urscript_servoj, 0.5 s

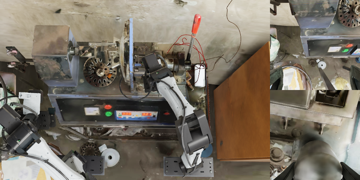R joints 24 106 76 -51 3 15, 343 -84 62, 16 2 -99, 17 -99 1, 53. L joints 47 61 78 -83 25 42, 188 329 274, 56 -1 -83, 0 -100 2, 83. Camera 6 -4 1342, 24 0 -97, 2 -100 0
servoj([0.4259, 1.8556, 1.3216, -0.8832, 0.0460, 0.2543]) # right
rq_move(117) # right
servoj([0.8250, 1.0673, 1.3671, -1.4547, 0.4337, 0.7258]) # left
rq_move(38) # left

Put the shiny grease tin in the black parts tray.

servoj([0.2188, 1.5001, 0.9131, -0.7927, -0.0053, 0.0891]) # right
rq_move(224) # right
rq_move(36) # left
